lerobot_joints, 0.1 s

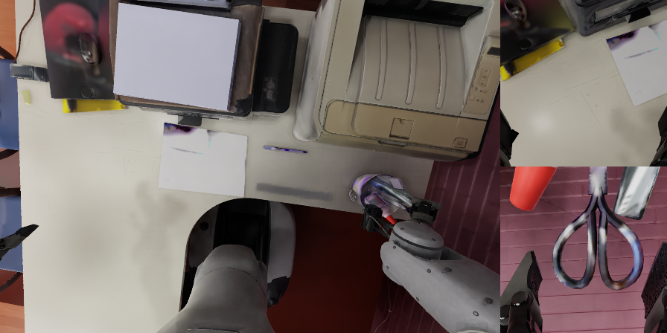R joints 55 -62 -100 -128 -27 -3 51, 260 -486 169, 5 -62 -78, 100 0 7, 87. L joints 120 -64 -163 -128 -4 -42 -80, 259 446 359, 76 -33 -55, -40 -92 -1, 121. Camera 438 -35 747, -14 3 -99, 8 -100 -5
{"right_j1.pos": 55.1, "right_j2.pos": -61.6, "right_j3.pos": -99.8, "right_j4.pos": -127.6, "right_j5.pos": -27.0, "right_j6.pos": -2.9, "right_j7.pos": 50.6, "right_grip.pos": 72, "left_j1.pos": 120.4, "left_j2.pos": -63.9, "left_j3.pos": -163.3, "left_j4.pos": -128.2, "left_j5.pos": -3.5, "left_j6.pos": -41.7, "left_j7.pos": -80.0, "left_grip.pos": 100}

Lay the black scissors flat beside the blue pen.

{"right_j1.pos": 55.0, "right_j2.pos": -61.6, "right_j3.pos": -99.6, "right_j4.pos": -127.5, "right_j5.pos": -26.9, "right_j6.pos": -3.0, "right_j7.pos": 50.7, "right_grip.pos": 40, "left_j1.pos": 120.4, "left_j2.pos": -63.9, "left_j3.pos": -163.3, "left_j4.pos": -128.2, "left_j5.pos": -3.5, "left_j6.pos": -41.7, "left_j7.pos": -80.0, "left_grip.pos": 100}
